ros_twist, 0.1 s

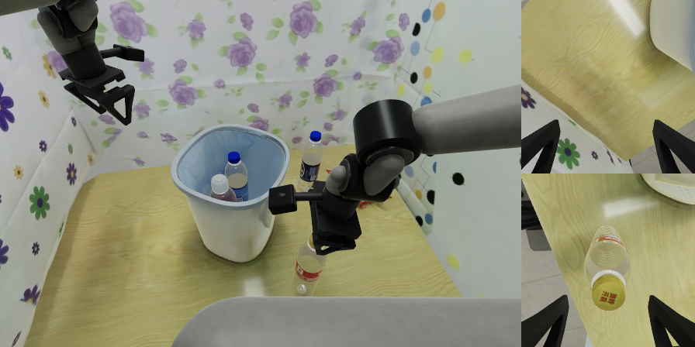R 315 -51 262, 0 12 -99, 100 -5 0, 65. L 520 365 389, 4 -3 -100, -51 -86 0, 76. Base. Camera 63 61 686, 70 0 -72, 0 -100 0

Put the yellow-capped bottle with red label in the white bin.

right_twist: {linear: {x: -0.006, y: -0.001, z: -0.059}, angular: {x: 0.00, y: 0.00, z: 0.00}}
right_gripper: {position: 0.064}
left_twist: {linear: {x: 0.000, y: 0.000, z: 0.000}, angular: {x: 0.00, y: 0.00, z: 0.00}}
left_gripper: {position: 0.077}
cmd_vel: {linear: {x: 0.000, y: 0.000}, angular: {z: 0.00}}
